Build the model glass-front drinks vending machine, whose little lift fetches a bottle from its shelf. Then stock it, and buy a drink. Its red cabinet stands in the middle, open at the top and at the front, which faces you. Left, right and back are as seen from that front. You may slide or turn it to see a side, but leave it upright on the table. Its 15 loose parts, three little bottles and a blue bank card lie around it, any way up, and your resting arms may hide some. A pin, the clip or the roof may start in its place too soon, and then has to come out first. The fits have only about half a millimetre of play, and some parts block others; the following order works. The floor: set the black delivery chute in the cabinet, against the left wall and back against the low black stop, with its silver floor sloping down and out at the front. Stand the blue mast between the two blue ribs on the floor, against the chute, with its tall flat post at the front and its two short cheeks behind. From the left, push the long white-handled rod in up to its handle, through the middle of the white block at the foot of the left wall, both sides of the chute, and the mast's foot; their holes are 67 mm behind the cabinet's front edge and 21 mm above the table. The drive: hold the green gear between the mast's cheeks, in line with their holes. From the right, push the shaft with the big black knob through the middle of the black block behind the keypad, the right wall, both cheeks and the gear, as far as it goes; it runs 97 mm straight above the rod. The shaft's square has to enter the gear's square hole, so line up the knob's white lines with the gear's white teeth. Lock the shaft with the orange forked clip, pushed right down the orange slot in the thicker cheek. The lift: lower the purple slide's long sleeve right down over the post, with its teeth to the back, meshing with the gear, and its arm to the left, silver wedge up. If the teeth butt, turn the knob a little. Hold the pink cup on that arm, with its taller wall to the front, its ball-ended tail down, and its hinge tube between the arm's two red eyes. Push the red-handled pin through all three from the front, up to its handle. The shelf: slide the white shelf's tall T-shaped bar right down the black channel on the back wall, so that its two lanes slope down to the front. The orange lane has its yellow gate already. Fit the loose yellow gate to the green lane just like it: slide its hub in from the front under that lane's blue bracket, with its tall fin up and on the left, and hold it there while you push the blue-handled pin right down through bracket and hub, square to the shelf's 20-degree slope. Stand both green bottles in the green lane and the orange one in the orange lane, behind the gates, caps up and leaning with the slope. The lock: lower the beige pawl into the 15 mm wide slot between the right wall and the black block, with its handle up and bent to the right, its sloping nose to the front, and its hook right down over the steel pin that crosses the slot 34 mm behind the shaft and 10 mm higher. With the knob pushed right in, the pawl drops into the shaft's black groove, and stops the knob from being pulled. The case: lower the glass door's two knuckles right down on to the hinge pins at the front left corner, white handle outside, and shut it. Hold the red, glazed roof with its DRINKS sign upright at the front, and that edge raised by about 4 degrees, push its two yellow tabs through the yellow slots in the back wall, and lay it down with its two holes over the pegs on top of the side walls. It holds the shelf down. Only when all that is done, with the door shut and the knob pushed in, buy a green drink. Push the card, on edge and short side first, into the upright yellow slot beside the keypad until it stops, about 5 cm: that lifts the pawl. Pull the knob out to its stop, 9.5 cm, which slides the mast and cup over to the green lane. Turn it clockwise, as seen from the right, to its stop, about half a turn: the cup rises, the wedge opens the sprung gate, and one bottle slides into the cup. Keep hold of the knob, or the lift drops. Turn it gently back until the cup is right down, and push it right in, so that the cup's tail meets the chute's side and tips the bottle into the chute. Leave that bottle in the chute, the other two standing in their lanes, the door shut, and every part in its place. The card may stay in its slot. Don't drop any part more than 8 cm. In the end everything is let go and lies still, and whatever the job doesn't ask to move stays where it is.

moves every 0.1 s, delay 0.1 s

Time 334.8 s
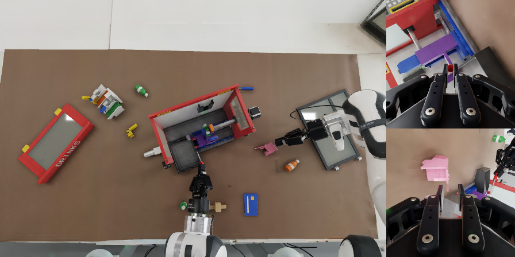C582 R581708262419552473459416464023e598605191 L507703242510526596454587482011e431592152

R491509496
R492508495
R492508495
R492508495
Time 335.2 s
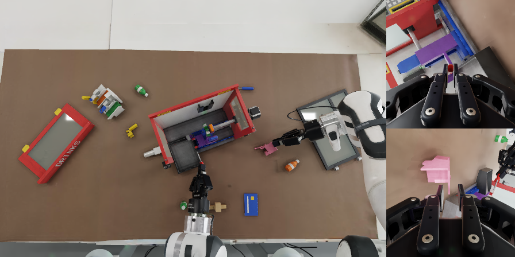C582 R579709262419552472458417464023e597605191 L507703242510526596454587482011e431592152

R492507495
R494505496
R496504496
R497503497
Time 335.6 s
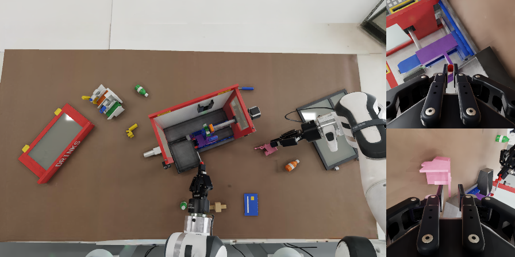C582 R578710262419552472458417464023e596605191 L507703242510526596454587482011e431592152

R498503497502502500500
R498503497
R498503497
R498503497
R498503497
R499502497
R499500497
R499497497
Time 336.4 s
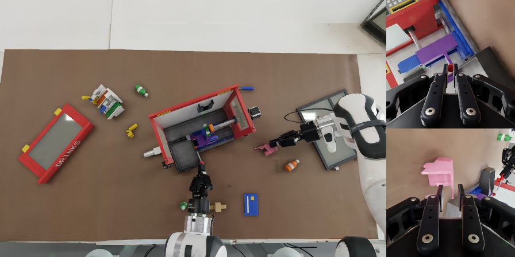C582 R578712261419553474457417465023e596605191 L507703242510526596454587482011e431592152

R499496498
R499496499
R499496499
R499497499
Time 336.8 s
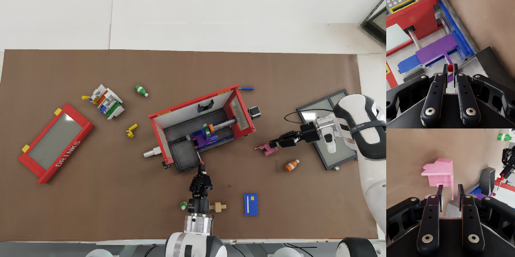C582 R578712261419553474457417465023e596605190 L507703242510526596454587482011e431592152

R499497499
R499497499
R499497499
R499497499
R499497498
R500497498
R500498499
hold
